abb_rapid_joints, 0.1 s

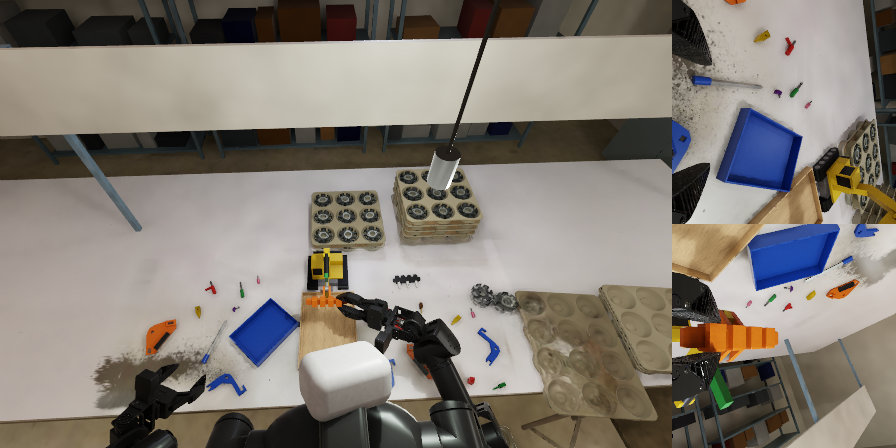R joints -3 -27 9 -117 28 -25 46, 444 -18 251, 47 86 -22, 42 0 91, 28. L joints 32 8 61 -141 0 46 -77, 271 449 183, 76 -29 -58, -36 -93 -1, 92. Camera -57 16 1258, 64 -3 -77, -5 -100 0
T_ROB_R: MoveAbsJ [-2.9,-27.4,9.3,-116.7,27.7,-24.8,46.0], vmax, fine, tool0;
T_ROB_R: g_MoveTo 27.9;
T_ROB_L: MoveAbsJ [31.8,7.6,60.8,-140.8,-0.2,46.0,-76.7], vmax, fine, tool0;
T_ROB_L: g_MoveTo 92.4;

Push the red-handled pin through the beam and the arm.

T_ROB_R: g_MoveTo 0.0;
T_ROB_L: MoveAbsJ [30.2,7.7,58.8,-138.4,0.8,44.6,-73.0], vmax, fine, tool0;
